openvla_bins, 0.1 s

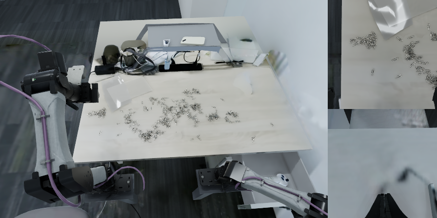R 614 478 840, -6 -16 98, -100 4 -5, 0. L -300 -50 670, -2 4 100, 100 -5 2, 90. Camera 867, 0 -52 -85

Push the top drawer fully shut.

128 121 132 129 129 128 0 128 128 128 128 128 128 255
